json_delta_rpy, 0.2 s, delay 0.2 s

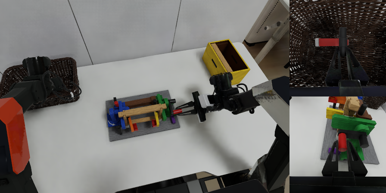R 295 -144 75, 9 96 -26, 97 -2 25, 15. L 533 342 72, 65 26 -71, 14 -96 -22, 11. Camera 43 44 671, 49 -11 -86, -22 -98 0

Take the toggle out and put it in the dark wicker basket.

{"right": {"grip": 0.00}, "left": {"position": {"x": 0.9, "y": -0.1, "z": -4.1}, "grip": 0.00}}
